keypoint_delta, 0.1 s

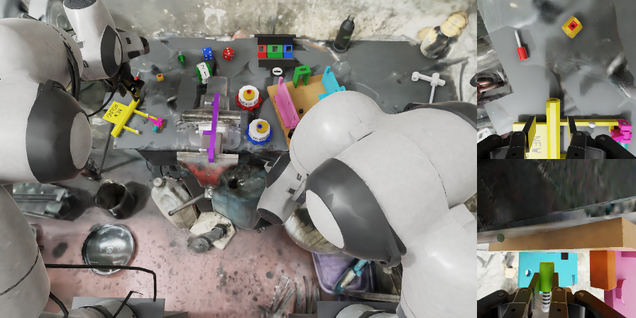R 241 867 474, 47 28 84, -87 0 49, 18. L -324 862 577, 1 100 0, 92 -1 -39, 41. Camera 922, 1 92 39, 100 -1 0

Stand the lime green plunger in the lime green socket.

R506501491487502507518502490 L500500500496500502504500498
